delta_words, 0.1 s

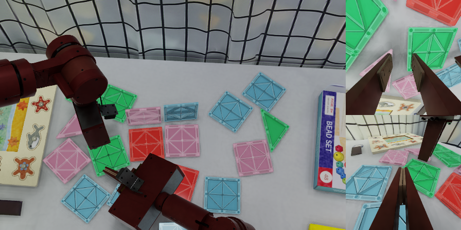R -129 886 266, -76 41 50, 55 0 83, 0. L -164 890 358, 4 99 -10, 36 -11 -93, 27. Camera 917, 0 91 41, 100 0 0

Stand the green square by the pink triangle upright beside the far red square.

L right 0 close 7
